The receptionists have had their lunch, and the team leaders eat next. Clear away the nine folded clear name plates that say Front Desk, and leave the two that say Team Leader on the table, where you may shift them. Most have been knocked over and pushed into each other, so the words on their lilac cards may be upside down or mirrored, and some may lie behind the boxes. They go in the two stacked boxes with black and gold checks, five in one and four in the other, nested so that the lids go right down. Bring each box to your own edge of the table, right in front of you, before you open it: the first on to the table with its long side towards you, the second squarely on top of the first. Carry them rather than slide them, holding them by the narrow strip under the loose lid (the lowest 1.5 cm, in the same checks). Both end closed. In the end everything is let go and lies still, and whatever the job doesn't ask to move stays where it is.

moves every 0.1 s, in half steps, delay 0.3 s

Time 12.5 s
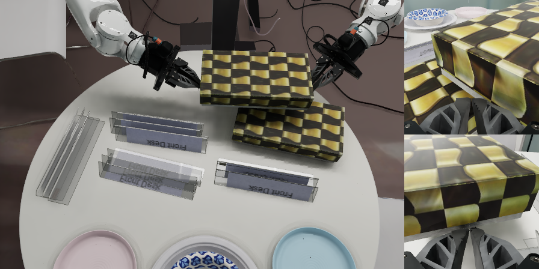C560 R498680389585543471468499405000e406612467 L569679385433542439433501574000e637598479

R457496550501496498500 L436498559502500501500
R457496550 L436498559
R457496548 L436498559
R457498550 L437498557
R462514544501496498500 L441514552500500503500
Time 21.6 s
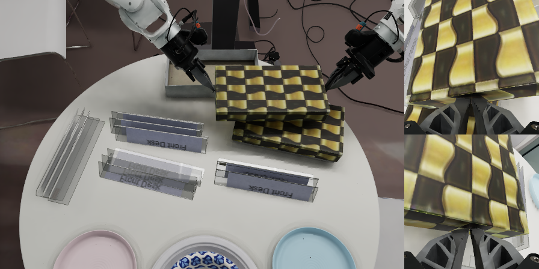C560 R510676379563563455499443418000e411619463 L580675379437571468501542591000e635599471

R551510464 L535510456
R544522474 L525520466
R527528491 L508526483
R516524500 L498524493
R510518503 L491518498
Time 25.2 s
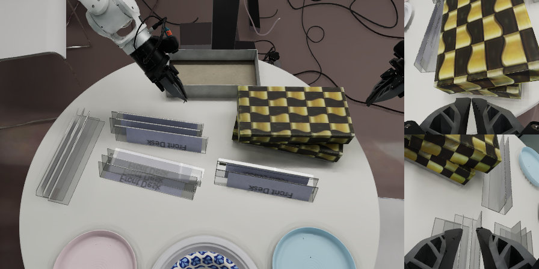C560 R488673372560567456493449414012e406613466 L601671366436570468501543590000e630603461

R437502506504506501506e487484526
R438502507504506501500e489484524
R439504506504506501506
R448502505
R459500503503504500500
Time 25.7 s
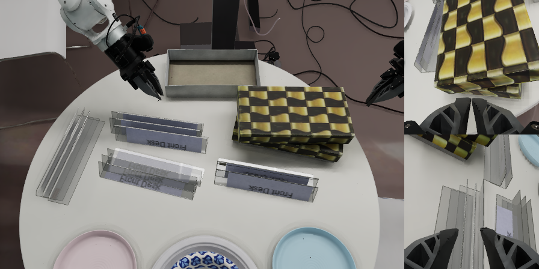C560 R472674374557569456489453412020e402607472 L601671366436570468501543590000e630603461

R479500501
R484498500
R482498501
R477500500502502501500
R483498502
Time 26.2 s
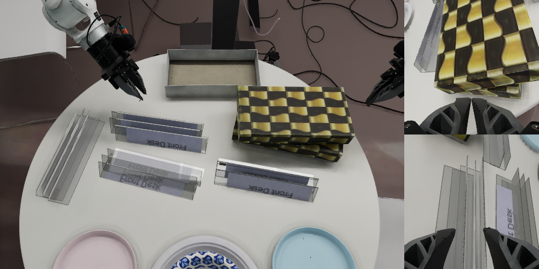C560 R462675376556570456486456411025e400603476 L601671366436570468501543590000e630603461

R486498502
R484498500501502498500
R486498499
R488498498
R496498499
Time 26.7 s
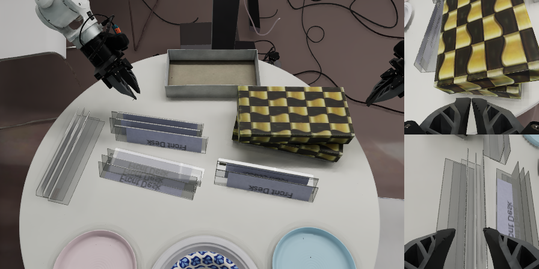C560 R458675376555571457486457411025e399601477 L601671366436570468501543590000e630603461

hold
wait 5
R514520488500500500505
R531540476502500501505
R542548472
R539546470
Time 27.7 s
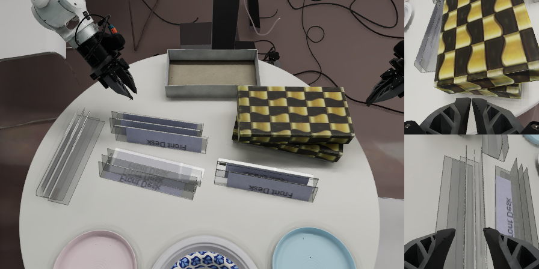C560 R456676376555571456485457411026e400602476 L601671366436570468501543590000e630603461

R536548470
R538548471
R531540474
R525534479
R512522484498500499487
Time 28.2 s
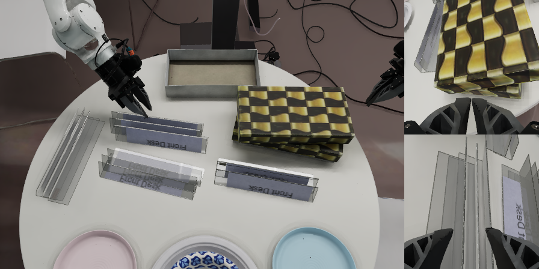C560 R465687369555572457485458411029e405613469 L601671366436570468501543590000e630603461

R506512492498500499487
R499512489499500502485
R501518486502500501491
R500516490502500501485
R497514500503500502489
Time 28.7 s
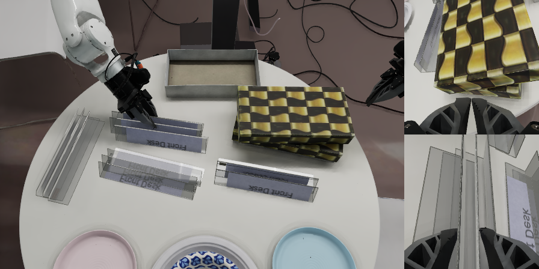C560 R469693365556571456485457411016e410619465 L601671366436570468501543590000e630603461

R499512504
R499512504
R500508510
R500504513
R506500512
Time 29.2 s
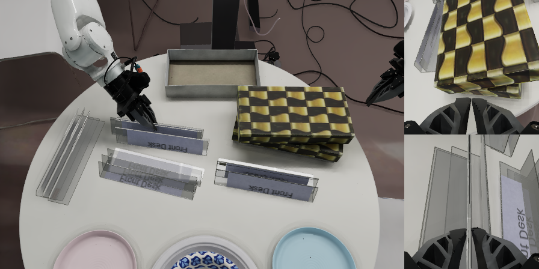C560 R469693362556570456485457411003e411620463 L601671366436570468501543590000e630603461

R513496510
R521496506
R526498500
R524502496
R522504495
